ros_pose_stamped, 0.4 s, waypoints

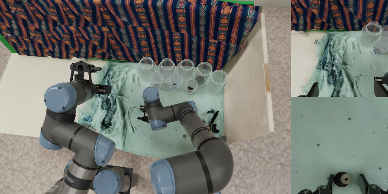R 399 69 16, 0 0 -100, 1 100 0, 43. L 373 287 423, 48 2 -88, 2 -100 -2, 87. Camera 69 0 1186, 34 10 -93, 12 -99 -6
right_pose: {position: {x: 0.3989, y: 0.0689, z: 0.0156}, orientation: {x: -0.003, y: -1.000, z: -0.002, w: 0.002}}
right_gripper: {position: 0.0431}
left_pose: {position: {x: 0.3729, y: 0.2868, z: 0.4229}, orientation: {x: -0.969, y: -0.007, z: -0.249, w: 0.011}}
left_gripper: {position: 0.0870}

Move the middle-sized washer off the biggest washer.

right_pose: {position: {x: 0.3991, y: 0.0690, z: 0.0158}, orientation: {x: -0.003, y: -1.000, z: -0.002, w: 0.002}}
right_gripper: {position: 0.0002}
